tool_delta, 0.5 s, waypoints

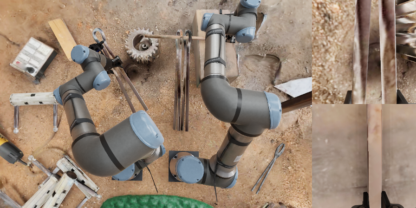R 384 1086 595, 0 100 -1, 5 1 100, 18. L -212 1099 427, 32 94 15, 81 -35 47, 55. Camera 1245, 0 98 21, 100 0 0

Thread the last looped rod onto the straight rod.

R500500500500500500482 L458518492434476534460
